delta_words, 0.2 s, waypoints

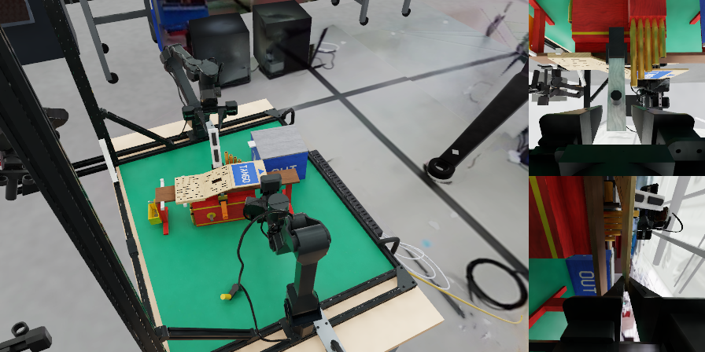R 7 874 831, -19 0 98, 1 -100 0, 4. L -174 799 1003, 17 38 -91, 98 0 19, 36. Camera 1052, 0 71 70, 100 0 0

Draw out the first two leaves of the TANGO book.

R right 5 down 19 away 1 tipaway 0 close 4 L right 0 tipaway 0 open 1
